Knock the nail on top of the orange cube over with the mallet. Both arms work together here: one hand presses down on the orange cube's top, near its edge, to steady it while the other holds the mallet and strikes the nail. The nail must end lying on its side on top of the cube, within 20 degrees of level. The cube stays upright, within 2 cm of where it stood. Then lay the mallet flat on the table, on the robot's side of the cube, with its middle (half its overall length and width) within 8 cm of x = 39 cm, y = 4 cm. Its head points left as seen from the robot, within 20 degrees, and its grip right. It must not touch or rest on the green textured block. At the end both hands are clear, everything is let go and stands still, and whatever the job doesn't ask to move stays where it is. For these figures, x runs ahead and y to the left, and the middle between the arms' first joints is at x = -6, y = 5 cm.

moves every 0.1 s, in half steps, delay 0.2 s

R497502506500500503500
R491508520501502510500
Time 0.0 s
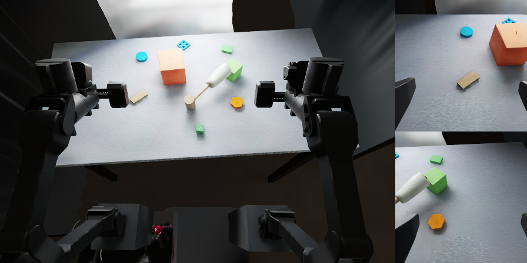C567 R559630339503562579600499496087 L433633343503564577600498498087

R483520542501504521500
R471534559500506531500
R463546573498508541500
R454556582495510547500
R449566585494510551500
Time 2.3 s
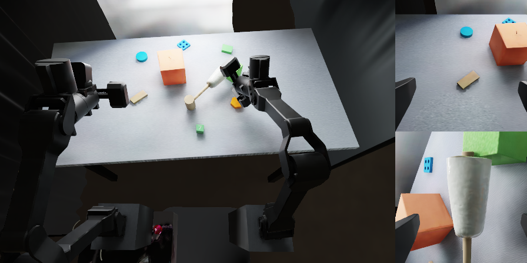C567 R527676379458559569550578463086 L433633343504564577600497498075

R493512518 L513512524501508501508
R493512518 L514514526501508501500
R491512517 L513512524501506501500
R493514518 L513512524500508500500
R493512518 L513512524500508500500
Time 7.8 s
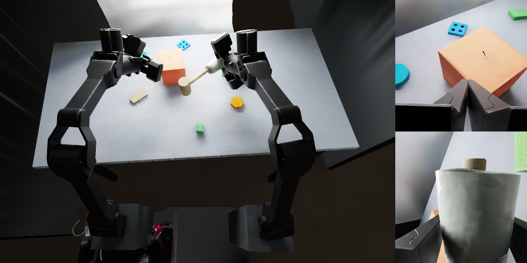C567 R519664391462560570542579455044 L459662391542562567585499448000

hold
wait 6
R503498509500506500490
R507498527496518501490
R512496547491534503490
R519496560490548504490
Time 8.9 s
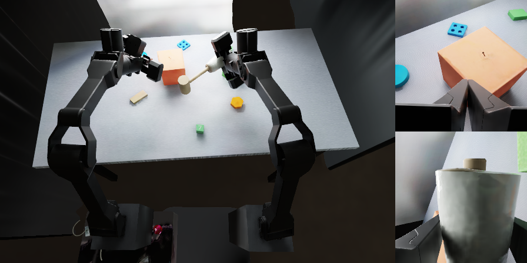C567 R520663393465560572540579453044 L459662391542562567585499448000

R524496561494554506490
R525496557497556506490
R524494547500552506490
R518494533501542504490
R513496518501528504490
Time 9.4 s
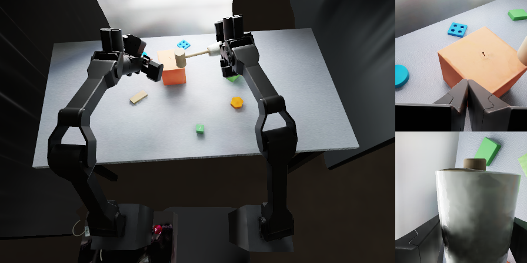C567 R525662407497563577512577437044 L459662391542562567585499448000

R504500507500512500490
R503500503
R500498500
R500500500
hold
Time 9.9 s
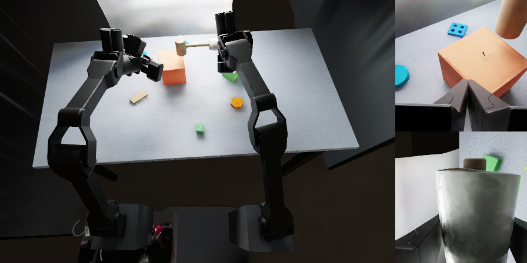C567 R526662410505563577504577437044 L459662391542562567585499448000

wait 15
R499504499 L504506507
R499502499 L510514516
R497506497 L513520518
R494506497 L514520520
R496506499 L510520518
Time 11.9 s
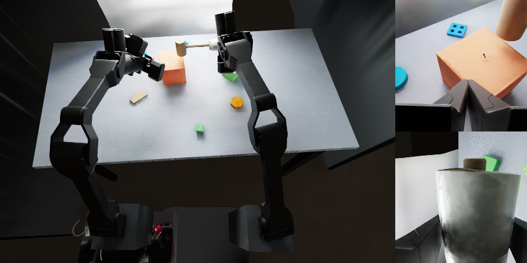C567 R526663410505563577504577437044 L460665393542562567585499448000

R496504499501500501490 L511520520501502499500
R496506499 L511520520
R497506497 L513520518
R497504497 L513520518
R499504499 L513520518
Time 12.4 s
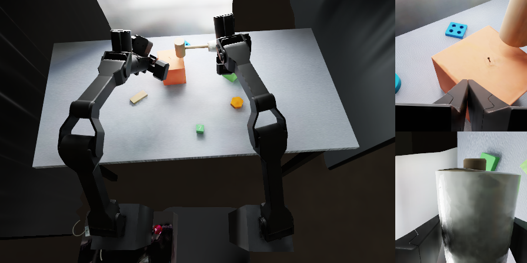C567 R525664409505563578504578437044 L464670398543561567585499447000

R496506499500500500490 L506526509
R496506499 L501530499
R494506497503502500490 L500532494
R493506499 L500530494
R486504497 L499532493
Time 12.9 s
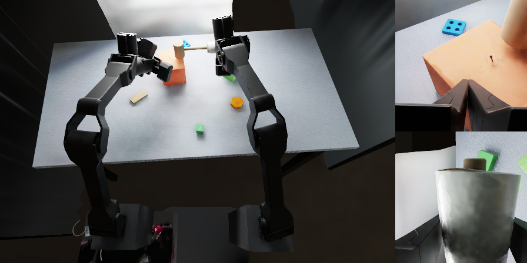C567 R524665409505562578504578438044 L465675399543560568585500447000

R476504496 L499538490
R479506496 L499538490
R479504496 L497532491493500501500
R479502496 L499528493493500501500
R479502496 L499528493493500501500
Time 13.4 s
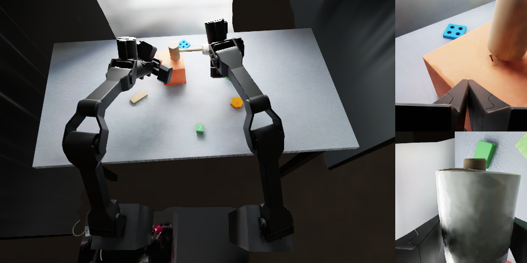C567 R519666408506561579504579438044 L465675399544556570585501447000

R477506497 L499528493493500501500
R473506496 L499528493493500501500
R466508494 L499528493493500501500
R477504494 L499528493493500501500
R499490496 L500516494493500501500
